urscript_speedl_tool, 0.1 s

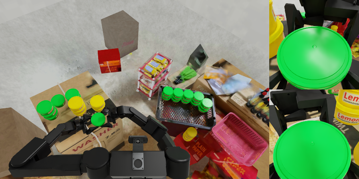R -214 1106 450, -88 44 -17, -19 1 98, 99. L -262 1108 430, 82 41 40, 45 -1 -90, 81. Camera 1124, 1 84 54, 100 -2 0

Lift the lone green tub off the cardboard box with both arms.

speedl(in_tool([-0.005, 0.004, 0.002, -0.03, -0.03, -0.02]), a=5) # right
rq_move(20) # right
speedl(in_tool([0.000, 0.000, 0.000, 0.00, 0.00, 0.00]), a=5) # left
rq_move(75) # left
